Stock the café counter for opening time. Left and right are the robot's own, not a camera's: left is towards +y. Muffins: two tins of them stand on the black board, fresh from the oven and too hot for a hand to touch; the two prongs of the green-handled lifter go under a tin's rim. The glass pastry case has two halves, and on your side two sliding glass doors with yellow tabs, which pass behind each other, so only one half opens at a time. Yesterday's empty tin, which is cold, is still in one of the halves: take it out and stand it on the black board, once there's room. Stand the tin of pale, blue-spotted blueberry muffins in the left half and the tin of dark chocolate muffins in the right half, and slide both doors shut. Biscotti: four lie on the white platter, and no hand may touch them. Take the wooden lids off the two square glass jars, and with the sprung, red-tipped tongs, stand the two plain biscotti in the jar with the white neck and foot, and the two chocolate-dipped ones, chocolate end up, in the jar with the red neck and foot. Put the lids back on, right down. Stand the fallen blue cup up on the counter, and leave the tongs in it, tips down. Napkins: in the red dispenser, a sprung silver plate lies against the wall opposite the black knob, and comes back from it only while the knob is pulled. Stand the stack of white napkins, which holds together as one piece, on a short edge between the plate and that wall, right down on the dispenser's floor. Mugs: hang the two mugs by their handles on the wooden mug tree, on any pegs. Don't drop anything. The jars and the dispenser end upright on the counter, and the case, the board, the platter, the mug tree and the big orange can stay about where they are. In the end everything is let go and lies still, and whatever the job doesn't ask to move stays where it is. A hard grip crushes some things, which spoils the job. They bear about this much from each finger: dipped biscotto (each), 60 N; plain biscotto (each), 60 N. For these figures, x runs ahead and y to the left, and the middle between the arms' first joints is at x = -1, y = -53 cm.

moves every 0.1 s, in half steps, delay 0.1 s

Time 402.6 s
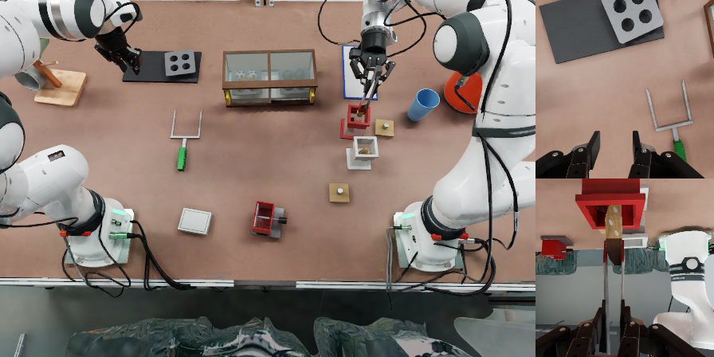C569 R578705397490525404599500489027e613626374 L393702417500600500596500473040e385592306

R500558506
R500554506
R500548506
R500536506
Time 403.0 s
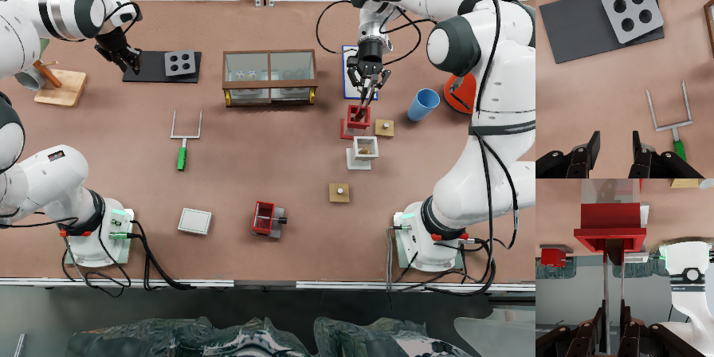C569 R578714397490524403599500490027e612630377 L393702417500600500596500473040e385592306

R498530506
R498526506
R496524506
R496522506
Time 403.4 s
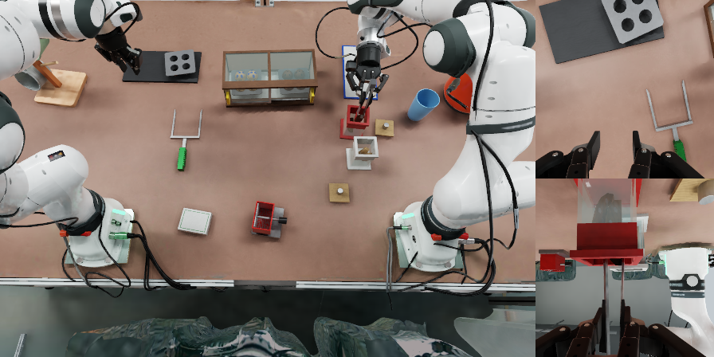C569 R578718398490524404599500490027e612632378 L393702417500600500596500473040e385592306

R498520504
R500518504
R498520504
R498516504
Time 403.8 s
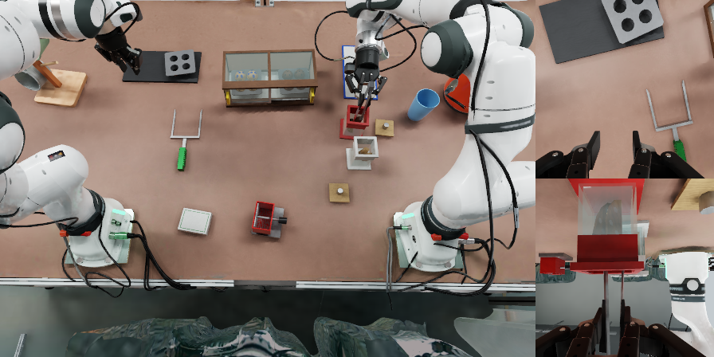C569 R578721398490524403599500490027e611634379 L393702417500600500596500473040e385592306

R498510504
R498506504
R498504504
R498504504
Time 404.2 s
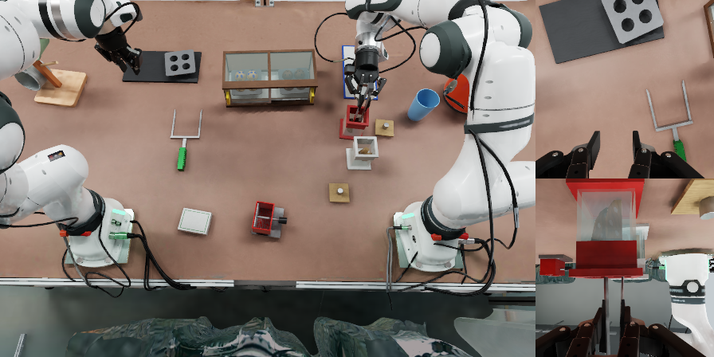C569 R578722398490524403599500490027e611635379 L393702417500600500596500473040e385592306

R498504504
R498504504
R498504504
R498502502
R498502502502502500505
R498502502500502500505
R498502502500502500505
hold
R498494496
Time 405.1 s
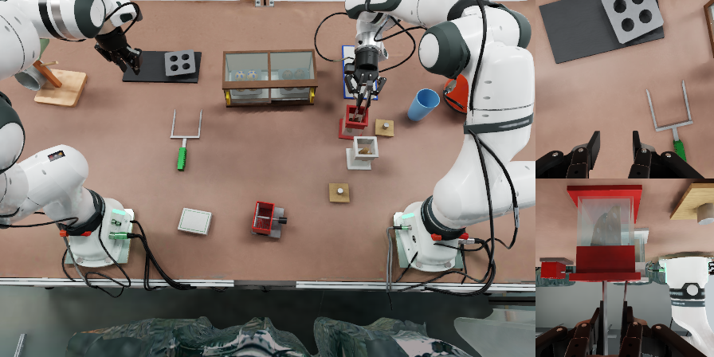C569 R578723399490526404599500490032e611635379 L393702417500600500596500473040e385592306

R498492496
R498492496
R498492496
R498492496
